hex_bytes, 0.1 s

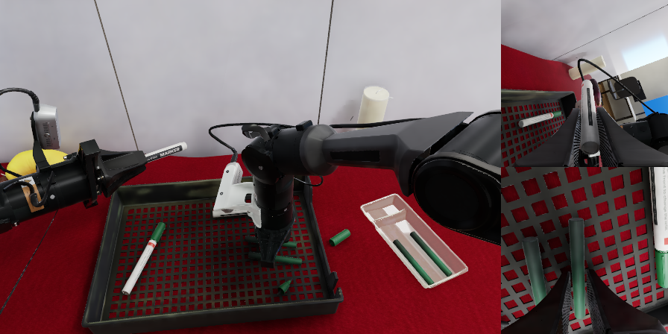R 26 552 400, 3 99 11, 17 -12 98, 13. L -184 392 431, 79 16 59, 36 -90 -25, 13. Camera 570, -2 69 73, 100 3 0

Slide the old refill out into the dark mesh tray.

800800800800800800DFA800800800800800800FFF
